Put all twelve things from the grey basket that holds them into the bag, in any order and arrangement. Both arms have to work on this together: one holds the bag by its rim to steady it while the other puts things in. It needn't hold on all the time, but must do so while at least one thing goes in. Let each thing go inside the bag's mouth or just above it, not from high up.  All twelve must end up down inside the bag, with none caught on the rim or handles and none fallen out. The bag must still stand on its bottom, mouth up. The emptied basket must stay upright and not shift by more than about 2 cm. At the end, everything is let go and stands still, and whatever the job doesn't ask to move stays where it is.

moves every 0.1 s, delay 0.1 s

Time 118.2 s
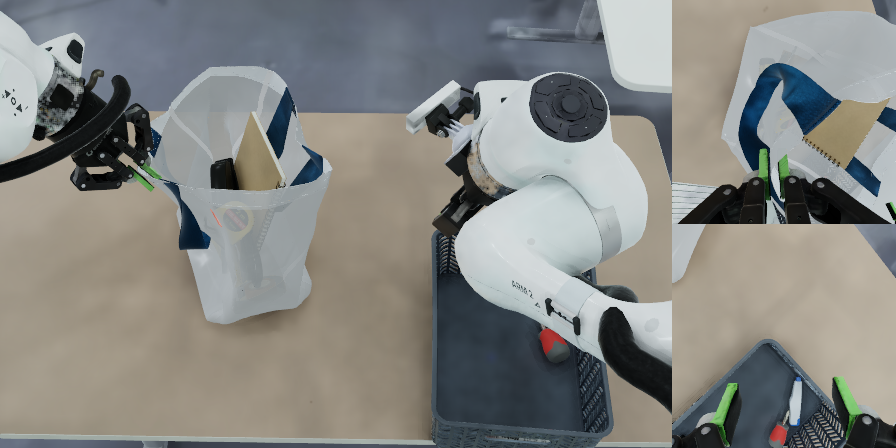C556 R544707399489591540567477571074e600628267 L439708409543590509565462566007e395628285

R526522488499504499500
R526523488500504499500
R525525489500504499500
R523526490499504499500
R522528492499504499500
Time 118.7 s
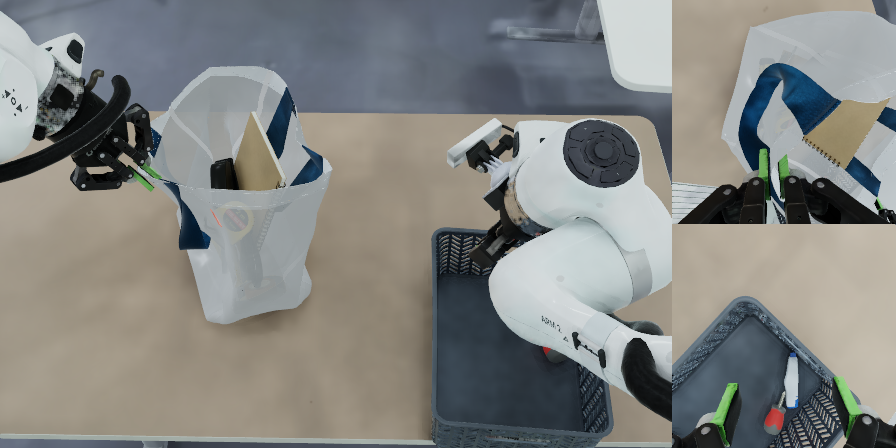C556 R558719394494592539572477566074e601629263 L439708409543590509565462566007e395628285

R520529494500503500500
R516532495500502500500
R513531496500502500500
R509519499
R505516500
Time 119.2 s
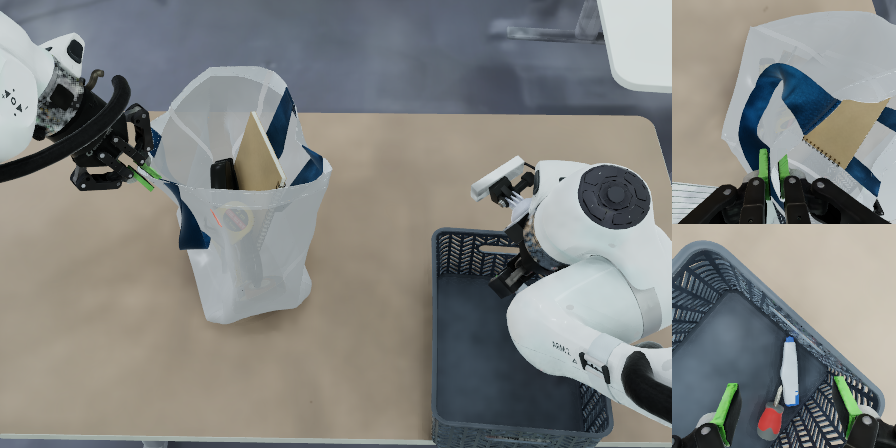C556 R566733391496593537575478563074e601628265 L439708409543590509565462566007e395628285

R503516500
R503519500
R502515501
R502510500
R502509500
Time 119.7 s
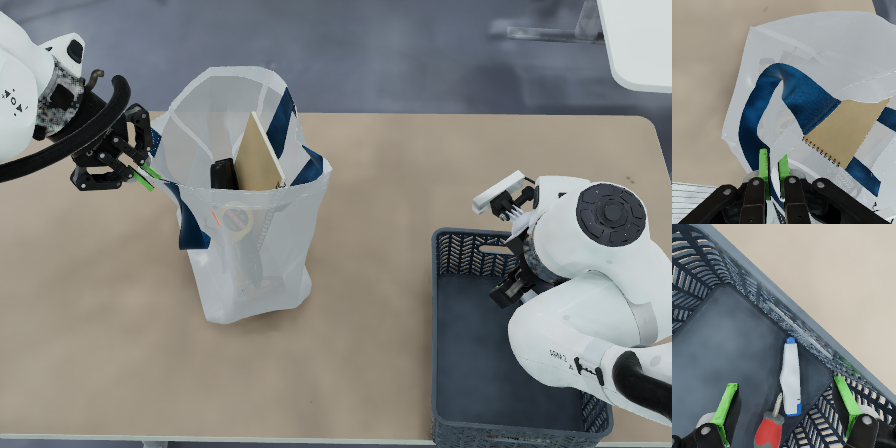C556 R568741391496593538575478563074e599628269 L439708409543590509565462566007e395628285

R502509500
R502508500
R502508500500501500500
R502508500
R501505500
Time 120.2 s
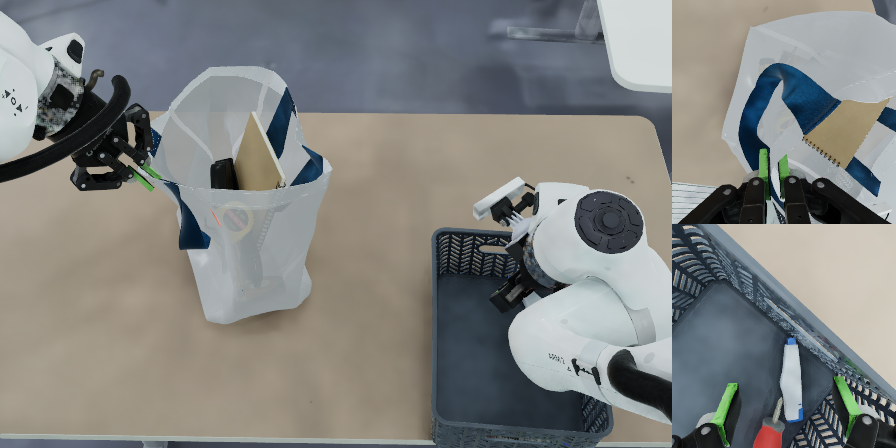C556 R568744392497593537575478562074e598628271 L439708409543590509565462566007e395628285

R500502499
hold
hold
hold
hold
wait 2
